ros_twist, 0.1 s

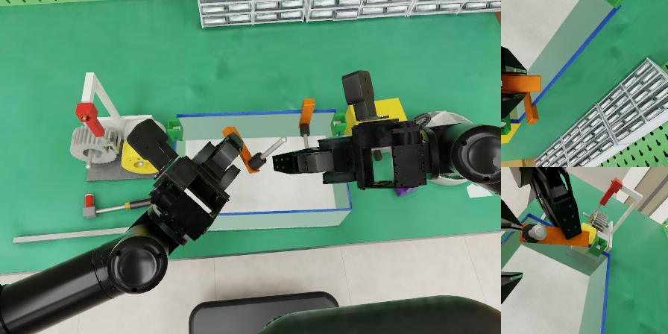R 433 -37 257, 31 73 -61, 39 -68 -62, 43. L 489 60 243, 76 -38 -53, 19 -65 73, 18. Camera 151 58 862, 41 -4 -91, -10 -99 0

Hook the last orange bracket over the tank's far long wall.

right_twist: {linear: {x: 0.002, y: 0.035, z: 0.002}, angular: {x: 0.08, y: 0.00, z: 0.00}}
right_gripper: {position: 0.042}
left_twist: {linear: {x: 0.011, y: -0.019, z: 0.014}, angular: {x: -0.01, y: -0.15, z: 0.04}}
left_gripper: {position: 0.000}
